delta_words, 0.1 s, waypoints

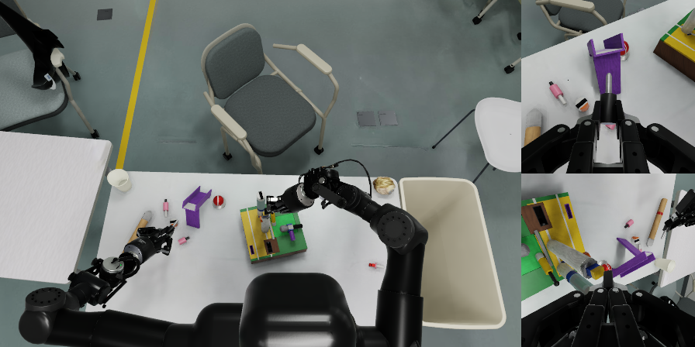R 19 1094 359, -62 79 -2, -79 -62 0, 0. L -316 1205 322, 39 69 61, 85 -1 -53, 19. Camera 1372, 0 91 41, 100 0 0

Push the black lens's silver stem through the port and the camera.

R left 6 down 3 tipaway 0 L right 47 up 16 near 1 cw 9 close 19
